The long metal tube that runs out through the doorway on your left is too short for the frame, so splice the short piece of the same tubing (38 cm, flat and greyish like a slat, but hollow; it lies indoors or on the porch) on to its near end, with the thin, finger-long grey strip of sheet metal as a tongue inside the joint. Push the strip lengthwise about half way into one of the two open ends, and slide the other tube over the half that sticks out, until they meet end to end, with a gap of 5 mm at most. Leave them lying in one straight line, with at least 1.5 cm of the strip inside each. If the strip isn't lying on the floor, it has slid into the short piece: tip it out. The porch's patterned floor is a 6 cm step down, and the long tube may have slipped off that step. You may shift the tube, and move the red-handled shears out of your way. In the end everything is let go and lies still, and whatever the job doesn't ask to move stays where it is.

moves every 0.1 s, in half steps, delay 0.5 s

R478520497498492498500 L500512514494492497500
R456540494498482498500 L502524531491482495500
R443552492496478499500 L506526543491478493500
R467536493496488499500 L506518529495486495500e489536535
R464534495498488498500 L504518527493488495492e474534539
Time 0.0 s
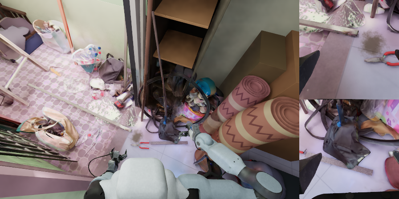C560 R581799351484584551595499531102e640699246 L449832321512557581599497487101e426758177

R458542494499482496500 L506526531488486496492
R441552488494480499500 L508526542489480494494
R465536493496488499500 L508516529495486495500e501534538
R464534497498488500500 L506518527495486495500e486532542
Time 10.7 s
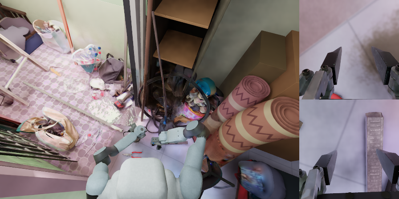C560 R530878336486599500499500600060e587726325 L466879354468595507581523555043e428779290

R542498518501500494500 L536502444498526498500e481490507
R540498514499500492500 L535498448500532498500
R533498513501500494500 L531502450498526498500
R521500511501500492500 L534504444498526498500
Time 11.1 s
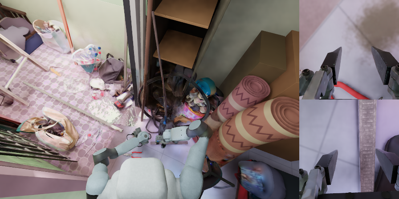C560 R543877340491600499499501600055e590723325 L476877344469594516591524535043e425779288

R516502504500500488500e474496513 L534504442501532496500
R508502503499500492500e474494513 L528506447496524497500e487492504
R507502505501498490500 L524508445496524497500e487492506
R513504506502500486500 L532504448501532494500
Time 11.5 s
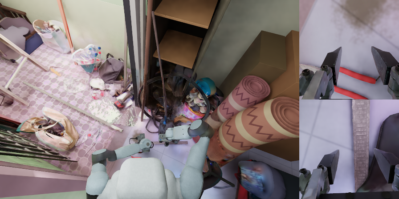C560 R550876343495600500499500600054e590721325 L483877335474594521596522518043e422779287

R508504503500500486495 L538508429499538492500
R508506503500500488495 L536510428497538492500
R508504503500500488500e455498516 L534512432495536491500
R510504501500500486500e449498517 L529514433495534493500
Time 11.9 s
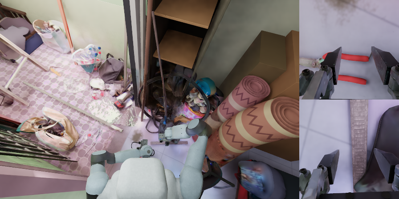C560 R553877343502600500499500600054e587720327 L489877327481594527598520501043e420779286

R513504508500498484500 L527516437497532494500
R513504508500500486500 L524516441497532492500
R506504501499500492500 L509512461497518495500
R506504499499500492500 L505512466494516497500
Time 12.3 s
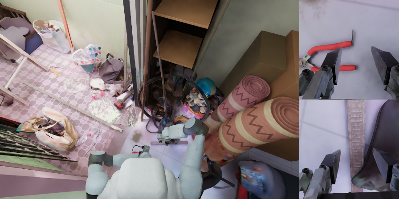C560 R554878343511599500499501600049e581721328 L498878316495595531596513475043e416777285

R510504499499500490500e462500509 L513512467495520495500
R506504501499500492500e460498509 L507512467496518497500e491498495
R507502505501498492500 L504512472496514497500e491500493
R509500507501500492500 L504512470494510497500
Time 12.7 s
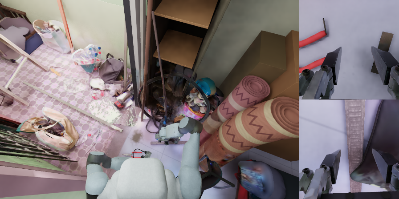C560 R555878345519598500498500600049e574721331 L504880307506595530590508458043e414777285

R504502503501500494500 L501512476496510497500
R504502499499500496500 L501510478498510498500
R504502499499500496500e477500503 L497510481498506500500
R504502501e477498503 L496508483496506499500
